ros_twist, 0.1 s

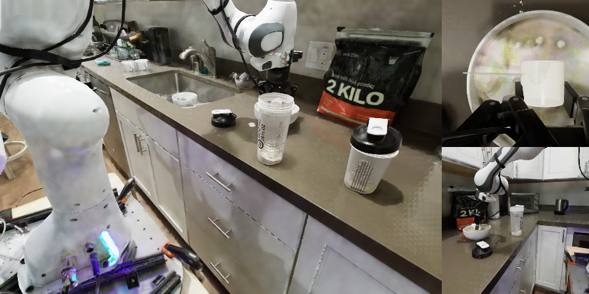R 666 28 74, 23 10 -97, 42 -91 1, 45. Camera -22 -468 387, 56 66 -51, 76 -65 -1

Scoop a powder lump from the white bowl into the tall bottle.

twist: {linear: {x: 0.000, y: 0.000, z: 0.000}, angular: {x: 0.04, y: -0.01, z: 0.01}}
gripper: {position: 0.004}
